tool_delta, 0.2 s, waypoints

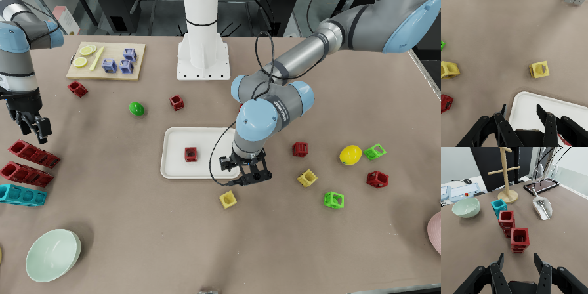R -593 576 282, -26 82 -50, -89 0 46, 72. L 94 607 203, 3 100 1, -97 3 -24, 72. Camera 700, 4 91 41, 100 -5 0

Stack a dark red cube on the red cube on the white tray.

R500500500500500500499 L569386518501500478499
